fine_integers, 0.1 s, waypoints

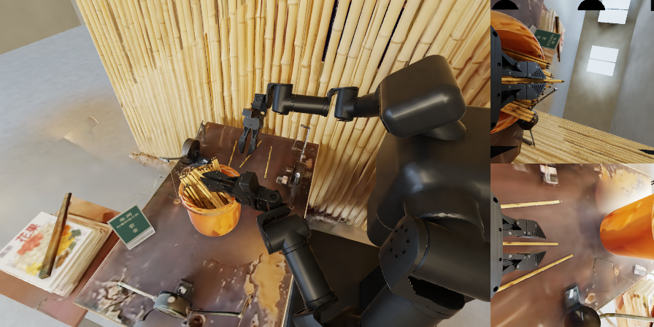R 514 -313 53, 9 50 -86, 98 -19 -1, 28. L 542 23 224, 99 -9 -12, -7 -98 20, 9. Camera 251 476 840, 22 -66 -72, -95 -32 0
51367,-31350,5276,-21146,-17485,-5683,2788,54199,2310,22428,22102,1218,19389,865

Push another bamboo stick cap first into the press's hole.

51375,-31402,5296,-21192,-17477,-5654,2829,53945,2047,21976,22222,1095,19294,0
